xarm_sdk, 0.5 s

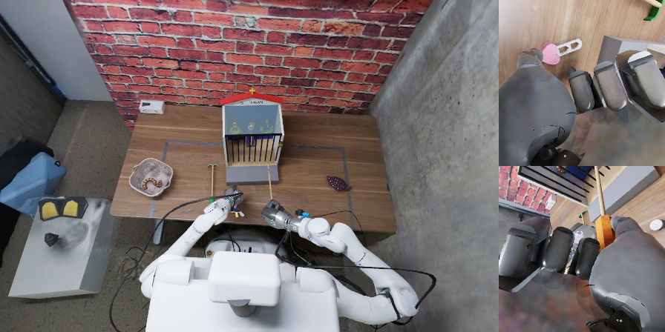R 334 -101 268, 80 6 -60, 8 -100 1, 25, tips -18 -140 246, -17 -174 247, -3 -137 150, 18 -140 143, 34 -152 127. L 415 82 49, 11 29 -95, 93 -37 -1, 48, tips -49 138 239, -49 193 239, -19 146 142, 0 151 132, 19 159 122. Camera -95 -1 1457, 46 1 -89, 6 -100 2
right.set_servo_cartesian([334.2, -101.5, 268.0, 178.8, -53.3, 5.4])
right.set_gripper_position(223)
right.move_thumb(-18.2, -139.6, 246.5)
right.move_index(-17.1, -173.6, 247.3)
right.move_middle(-3.4, -137.0, 149.7)
right.move_ring(18.3, -140.3, 143.0)
right.move_little(34.1, -151.7, 126.8)
left.set_servo_cartesian([414.6, 81.7, 48.6, -179.7, -17.8, 68.0])
left.set_gripper_position(430)
left.move_thumb(-49.4, 137.5, 239.3)
left.move_index(-48.7, 193.5, 238.9)
left.move_middle(-19.0, 145.7, 141.9)
left.move_ring(-0.2, 150.6, 131.7)
left.move_little(18.9, 159.0, 122.5)

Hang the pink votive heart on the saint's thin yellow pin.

right.set_servo_cartesian([335.4, -102.9, 268.6, 178.6, -53.5, 5.4])
right.set_gripper_position(0)
right.move_thumb(-18.1, -139.5, 246.5)
right.move_index(-17.0, -173.5, 247.2)
right.move_middle(-3.4, -136.9, 149.8)
left.set_servo_cartesian([418.4, 79.0, 28.9, -180.1, -18.0, 67.8])
left.set_gripper_position(459)
left.move_thumb(-49.4, 137.6, 239.3)
left.move_index(-48.4, 192.8, 238.8)
